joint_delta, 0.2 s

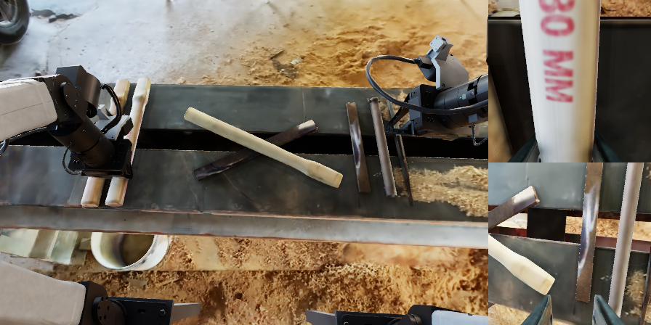R joints -9 89 74 -61 -19 -9, 329 -241 148, 28 30 -91, 10 -95 -28, 30. L joints 9 98 57 -50 0 8, 275 294 22, -1 -1 -100, 2 -100 1, 34. Camera 49 3 554, 44 5 -90, 5 -100 -3

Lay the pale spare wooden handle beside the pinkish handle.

R500500500500500500499 L498498499496494502485
